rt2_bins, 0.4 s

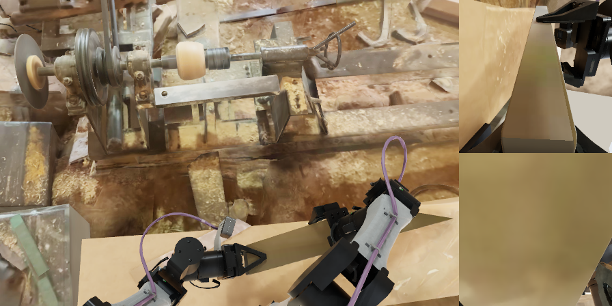R 184 -302 111, -10 44 -89, -97 -23 0, 89. L 154 -148 140, 7 -97 -25, 3 -25 97, 30. Camera 80 -78 1011, 36 -3 -93, -7 -100 0

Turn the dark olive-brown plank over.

0 128 128 128 129 128 128 0 128 128 128 128 128 128 255
